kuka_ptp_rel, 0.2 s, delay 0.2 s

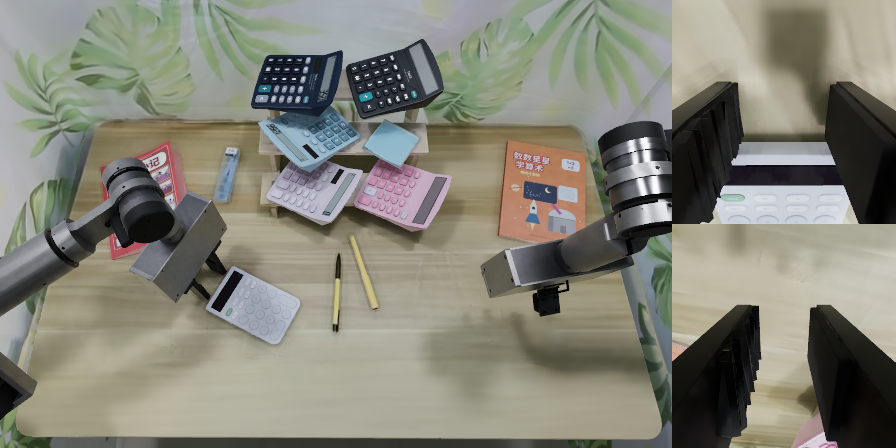R joints 7 53 8 -104 77 81 -99, 354 -185 134, 17 3 -98, -17 98 0, 24. L joints 35 67 -54 -86 -55 96 -120, 411 287 17, -5 -10 -99, 89 -46 0, 40. Camera 118 81 779, 46 -2 -89, -2 -100 1

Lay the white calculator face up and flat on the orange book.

R: GRIP(24.6)
L: PTP_REL {A1 -2.15, A2 2.52, A3 2.53, A4 0.90, A5 -0.11, A6 0.34, A7 3.21}
L: GRIP(40.6)
